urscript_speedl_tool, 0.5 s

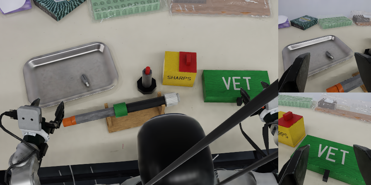R 326 758 436, -26 20 94, 96 -8 28, 59. L -233 707 360, 17 17 97, 99 -5 -16, 60. Camera 908, 0 87 48, 100 0 0

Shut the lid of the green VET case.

speedl(in_tool([-0.001, 0.000, -0.001, 0.00, -0.01, 0.00]), a=5) # right
rq_move(66) # right
speedl(in_tool([0.000, 0.001, -0.001, 0.00, 0.00, 0.00]), a=5) # left
rq_move(65) # left
